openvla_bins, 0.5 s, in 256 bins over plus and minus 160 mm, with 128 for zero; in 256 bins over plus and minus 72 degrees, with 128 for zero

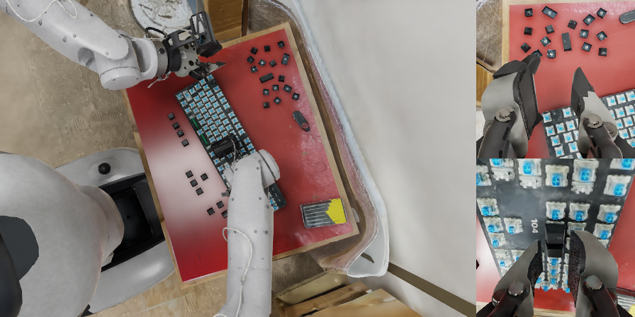R 34 53 1011, 2 8 100, 85 -53 3, 20. L -48 -238 875, 79 -18 58, 28 96 -8, 23. Camera 1068, 0 -7 -100

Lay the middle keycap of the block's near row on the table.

127 129 142 128 128 128 37 128 128 128 128 128 128 48
